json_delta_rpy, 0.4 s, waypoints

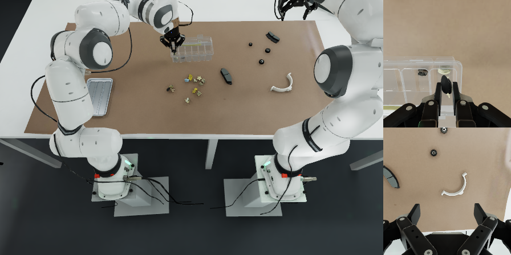R 520 -410 337, -6 -6 -100, -3 -100 6, 87. L 619 124 78, 0 0 -100, -7 100 0, 17. Camera -302 3 987, 43 2 -90, 1 -100 -2

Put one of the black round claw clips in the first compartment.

{"right": {"position": {"x": 0.0, "y": 0.0, "z": 0.1}, "grip": 1.00}, "left": {"position": {"x": 3.9, "y": -3.3, "z": -0.7}, "rotation": {"roll": 0.1, "pitch": -0.2, "yaw": 0.7}, "grip": 0.00}}
